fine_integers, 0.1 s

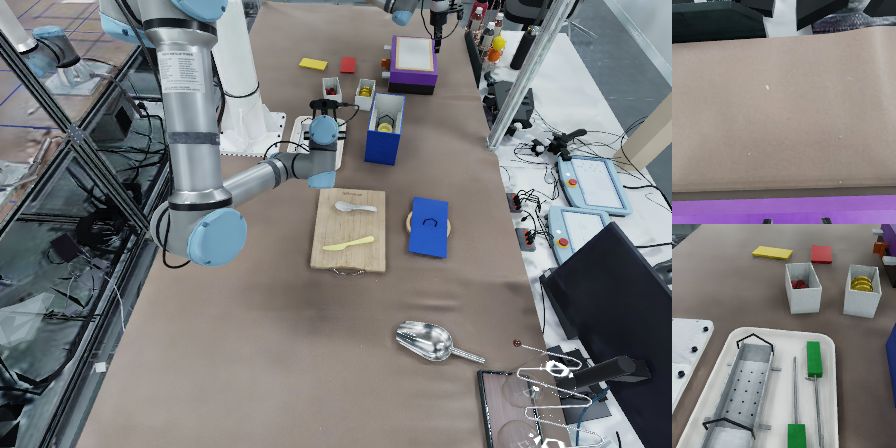R 323 -197 176, -7 70 -71, 100 9 -1, 45. L 782 478 143, 18 -2 -98, -7 -100 0, 36. Camera 419 -1121 994, -3 57 -82, 100 7 1
32279,-19745,17595,-16736,-18255,-6825,4512,78198,47832,14284,31169,-1158,2771,3649

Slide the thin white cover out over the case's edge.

32275,-19758,17587,-16736,-18255,-6837,4486,78588,48555,14303,31257,-826,2678,3654
